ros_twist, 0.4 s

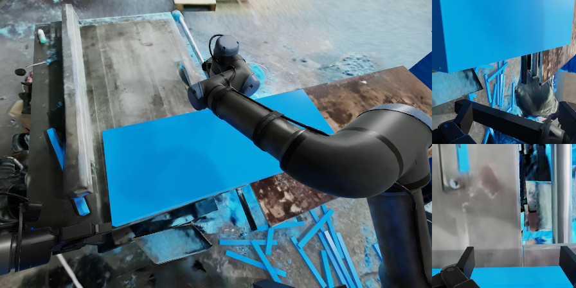R 831 -122 33, 12 2 -99, 10 -99 0, 87. L 363 274 125, 10 -83 -54, 6 -54 84, 88. Camera 263 70 713, 46 -20 -87, -22 -97 11

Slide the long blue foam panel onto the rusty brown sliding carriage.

right_twist: {linear: {x: -0.021, y: -0.003, z: -0.041}, angular: {x: 0.01, y: 0.00, z: 0.02}}
right_gripper: {position: 0.087}
left_twist: {linear: {x: 0.000, y: 0.001, z: -0.047}, angular: {x: 0.00, y: 0.00, z: 0.00}}
left_gripper: {position: 0.088}
